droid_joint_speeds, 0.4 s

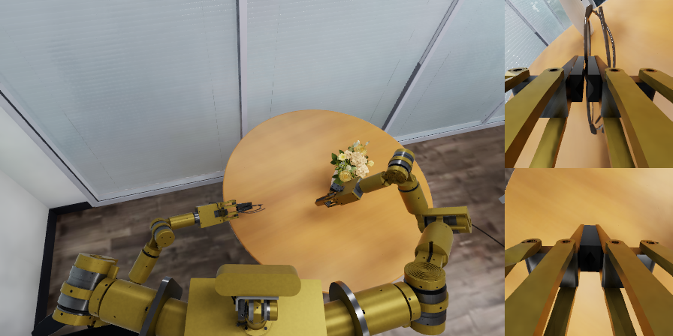R joints -44 40 79 -114 82 111 0, 427 -266 176, 19 44 -88, 85 -53 -8, 0. L joints 75 95 -72 -106 -35 59 65, 434 25 118, 39 -87 -31, -83 -19 -52, 4. Camera -145 14 1294, 55 0 -84, 1 -100 1

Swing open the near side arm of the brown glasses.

[-0.26, 0.04, 0.04, -0.04, -0.04, -0.65, -0.74, 1.00, -0.08, 0.08, -0.39, 0.35, -0.70, -0.02, -0.64, 1.00]
